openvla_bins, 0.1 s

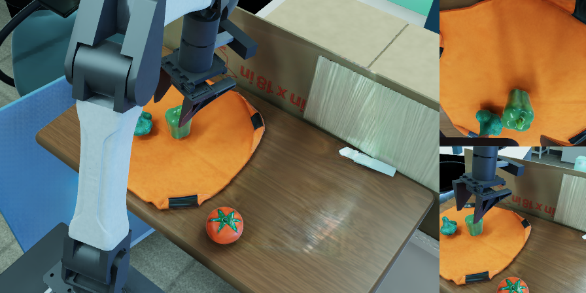R -89 -66 946, -15 65 75, 64 64 -42, 69. Camera 759, 0 -64 -77

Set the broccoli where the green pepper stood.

124 127 126 136 126 117 236
